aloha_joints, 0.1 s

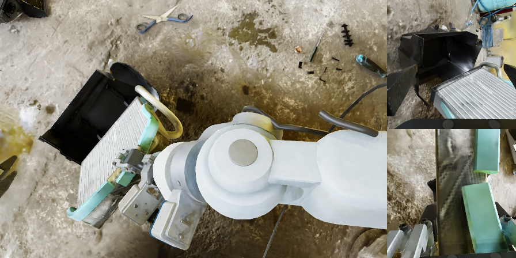R joints 17 53 -76 118 0 -16 -42, 310 74 332, 3 51 -86, 48 75 46, 44. L joints -26 -42 162 -111 165 -32 83, 320 297 268, 80 -41 -44, 28 -39 87, 100. Camera 306 8 878, 14 -11 -98, -1 -99 11
[-0.449, -0.734, 2.826, -1.938, 2.874, -0.550, 1.449, 0.99, 0.301, 0.932, -1.323, 2.063, -0.006, -0.281, -0.740, 0.43]

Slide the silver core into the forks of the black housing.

[-0.449, -0.734, 2.826, -1.938, 2.874, -0.550, 1.449, 1.00, 0.311, 0.949, -1.313, 2.060, -0.022, -0.278, -0.734, 0.00]
